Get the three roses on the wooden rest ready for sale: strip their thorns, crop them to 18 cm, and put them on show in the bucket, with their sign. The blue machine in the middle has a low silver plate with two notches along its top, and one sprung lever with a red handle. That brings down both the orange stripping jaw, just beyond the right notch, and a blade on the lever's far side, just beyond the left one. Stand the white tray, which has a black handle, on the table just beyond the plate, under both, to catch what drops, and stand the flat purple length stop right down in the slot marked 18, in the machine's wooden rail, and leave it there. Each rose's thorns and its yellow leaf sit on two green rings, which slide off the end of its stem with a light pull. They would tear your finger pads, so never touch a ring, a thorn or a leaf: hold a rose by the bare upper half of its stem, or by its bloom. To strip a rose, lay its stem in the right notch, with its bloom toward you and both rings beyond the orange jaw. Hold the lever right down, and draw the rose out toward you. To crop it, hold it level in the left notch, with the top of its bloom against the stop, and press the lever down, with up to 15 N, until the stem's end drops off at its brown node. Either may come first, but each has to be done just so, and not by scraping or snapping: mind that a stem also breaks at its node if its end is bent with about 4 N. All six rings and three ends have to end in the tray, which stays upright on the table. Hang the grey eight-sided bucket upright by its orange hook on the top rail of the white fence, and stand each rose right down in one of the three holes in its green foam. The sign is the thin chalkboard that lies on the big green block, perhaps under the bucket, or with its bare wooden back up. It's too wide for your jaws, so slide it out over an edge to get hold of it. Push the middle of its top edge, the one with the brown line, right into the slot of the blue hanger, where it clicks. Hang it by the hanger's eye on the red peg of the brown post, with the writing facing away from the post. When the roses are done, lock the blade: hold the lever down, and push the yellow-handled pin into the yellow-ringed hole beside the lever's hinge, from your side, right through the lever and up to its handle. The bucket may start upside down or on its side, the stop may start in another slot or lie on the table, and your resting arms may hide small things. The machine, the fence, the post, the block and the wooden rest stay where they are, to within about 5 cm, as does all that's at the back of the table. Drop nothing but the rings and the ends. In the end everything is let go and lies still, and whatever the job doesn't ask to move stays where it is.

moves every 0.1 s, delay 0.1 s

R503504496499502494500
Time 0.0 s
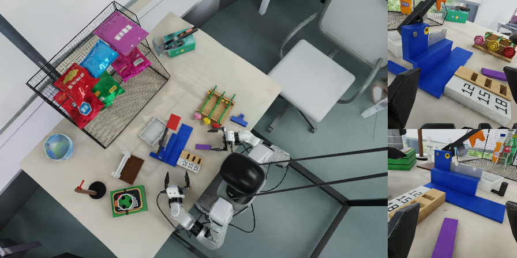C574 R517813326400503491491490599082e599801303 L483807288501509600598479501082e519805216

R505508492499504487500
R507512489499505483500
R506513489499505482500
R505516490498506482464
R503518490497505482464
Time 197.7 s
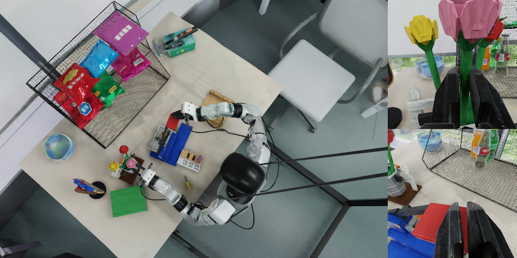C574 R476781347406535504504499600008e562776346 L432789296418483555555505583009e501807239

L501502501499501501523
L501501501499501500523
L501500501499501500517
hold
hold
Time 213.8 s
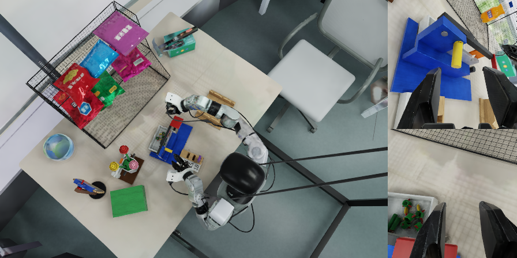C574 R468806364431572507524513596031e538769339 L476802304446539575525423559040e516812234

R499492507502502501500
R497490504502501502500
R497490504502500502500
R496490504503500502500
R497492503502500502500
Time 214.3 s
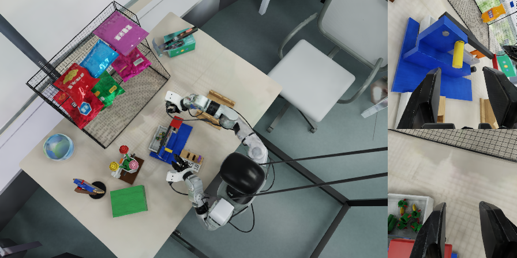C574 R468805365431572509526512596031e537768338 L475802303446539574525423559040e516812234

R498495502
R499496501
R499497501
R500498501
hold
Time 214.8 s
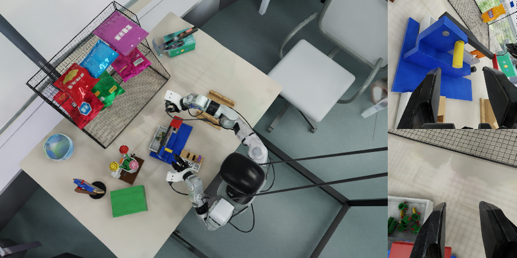C574 R467804365430571510525512596031e537767338 L475802303446539574525423559040e516812234

hold
hold
hold
hold
hold
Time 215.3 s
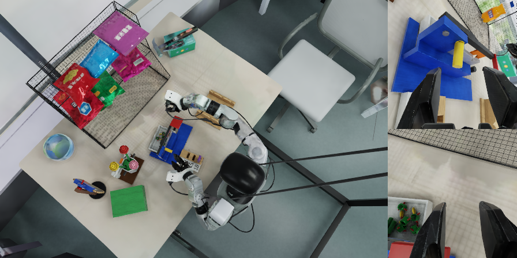C574 R467804366430571510526512596031e537767338 L475802303446539574525423559040e516812234

hold
hold
hold
hold
hold
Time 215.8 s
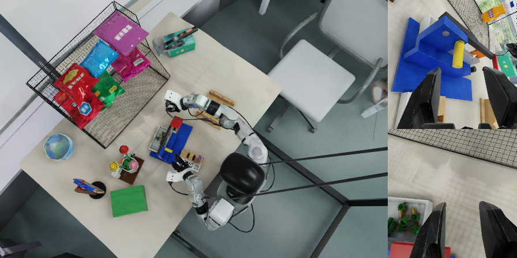C574 R467804366430571510526512596031e537767338 L475802303446539574525423559040e516812234

hold
hold
hold
hold
hold
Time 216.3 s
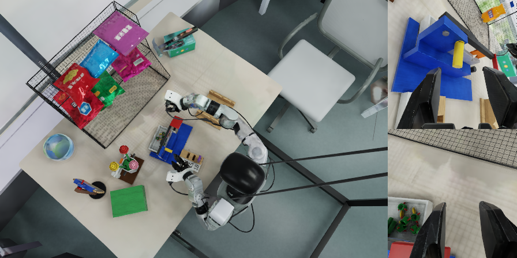C574 R467804366430571510526512596031e537767338 L475802303446539574525423559040e516812234

done
